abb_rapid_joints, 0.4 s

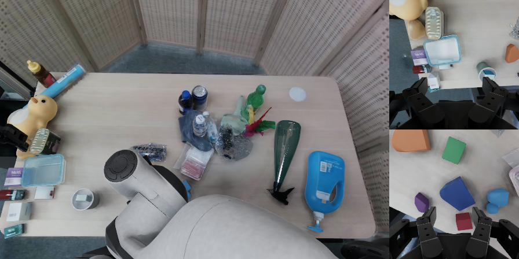R joints 15 6 37 -147 -2 144 -24, 244 82 91, -12 -9 -99, 55 -84 1, 56. L joints 3 -20 22 -139 12 111 -25, 348 447 280, -17 0 -98, -3 -100 0, 85. Camera 192 -26 854, 36 -1 -93, 3 -100 2
T_ROB_R: MoveAbsJ [14.7,6.0,37.5,-147.2,-2.4,143.6,-24.0], vmax, fine, tool0;
T_ROB_R: g_MoveTo 56.2;
T_ROB_L: MoveAbsJ [3.2,-19.6,22.1,-139.1,12.4,111.1,-25.3], vmax, fine, tool0;
T_ROB_L: g_MoveTo 84.7;

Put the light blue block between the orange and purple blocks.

T_ROB_R: MoveAbsJ [7.7,1.3,32.5,-153.2,-0.3,148.1,-40.0], vmax, fine, tool0;
T_ROB_R: g_MoveTo 56.3;
T_ROB_L: g_MoveTo 85.0;
